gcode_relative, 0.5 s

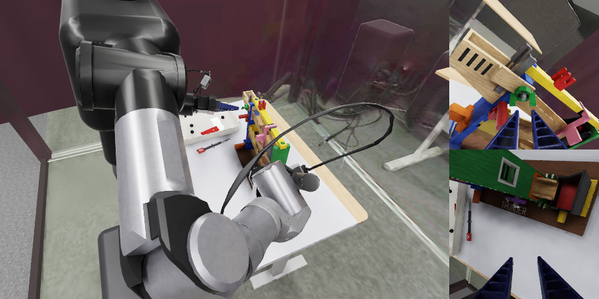R 256 -220 172, 29 59 -75, 17 -80 -57, 29. L 316 93 233, 94 -35 -8, -18 -66 73, 16. Camera -19 -605 821, 26 64 -72, 92 -38 0

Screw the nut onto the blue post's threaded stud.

T2 G91 G1 X0.4 Y-0.6 Z0.0 A-52.7 B18.4 C-4.8 S15.3
